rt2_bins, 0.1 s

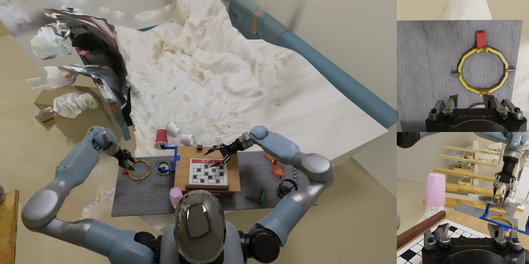R 420 -59 262, -32 92 -25, 92 36 14, 69. L 443 342 201, -3 -27 -96, 100 2 -4, 43. Camera -92 0 1296, 56 -2 -83, -5 -100 -2

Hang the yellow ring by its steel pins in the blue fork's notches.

0 128 128 128 128 128 128 85 131 143 119 129 126 131 146
